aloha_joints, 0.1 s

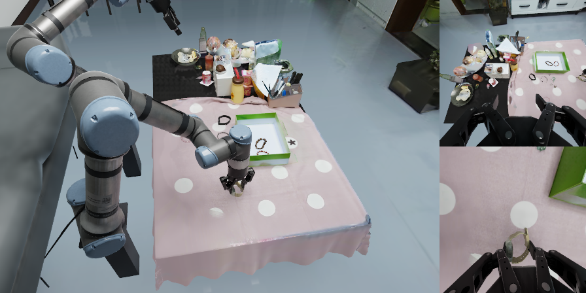R joints -69 -108 -118 -45 90 -81, 518 -241 29, 0 0 -100, 98 20 0, 52. L joints -45 -52 -111 -85 71 42, 371 360 427, 48 3 -87, -1 -100 -4, 88. Camera 337 -904 996, 12 68 -72, 99 -17 0
[-0.781, -0.915, -1.933, -1.476, 1.241, 0.737, 1.00, -1.203, -1.882, -2.054, -0.781, 1.574, -1.412, 0.59]

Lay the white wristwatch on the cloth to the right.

[-0.781, -0.915, -1.933, -1.476, 1.241, 0.737, 1.00, -1.201, -1.900, -2.061, -0.756, 1.574, -1.410, 0.43]
